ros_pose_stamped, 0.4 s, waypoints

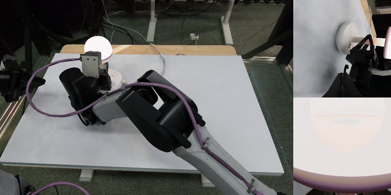R 469 182 94, 99 -13 -7, -13 -99 4, 22. L 350 341 132, 57 -59 -57, 35 -46 82, 0. Camera -65 -13 565, 64 6 -77, 5 -100 -3
right_pose: {position: {x: 0.4685, y: 0.1817, z: 0.0945}, orientation: {x: 0.730, y: -0.035, z: 0.680, w: 0.057}}
right_gripper: {position: 0.0225}
left_pose: {position: {x: 0.3496, y: 0.3405, z: 0.1322}, orientation: {x: 0.833, y: 0.305, z: 0.188, w: 0.422}}
left_gripper: {position: 0.0000}

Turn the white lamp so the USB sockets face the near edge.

right_pose: {position: {x: 0.4691, y: 0.1813, z: 0.0949}, orientation: {x: 0.727, y: -0.042, z: 0.684, w: 0.050}}
right_gripper: {position: 0.0000}
